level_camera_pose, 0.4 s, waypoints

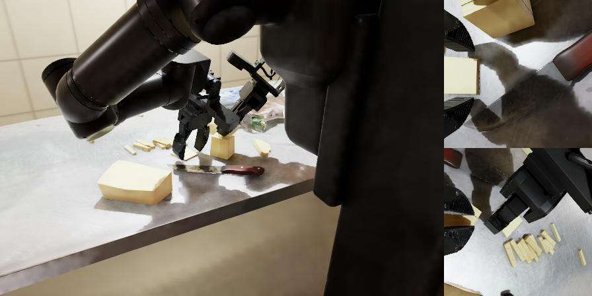R 1 428 918, -64 76 -5, -9 0 100, 14. L -95 486 891, -19 96 19, -67 1 -74, 62. Camera 504, 0 47 88, 100 0 0
R500607480436576495491500600014 L476621473481596519433501426062

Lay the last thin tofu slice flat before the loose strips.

L479613471505597523461523411063
